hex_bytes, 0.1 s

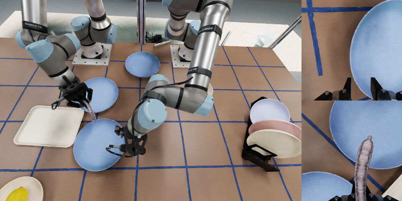R -281 592 289, 25 94 -25, -71 0 -70, 6. L -81 608 152, -35 93 3, -93 -36 8, 31. Camera 707, 5 87 50, 100 -6 0

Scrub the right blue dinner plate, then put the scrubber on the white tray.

759756808832817773FF0800800800800800800A52
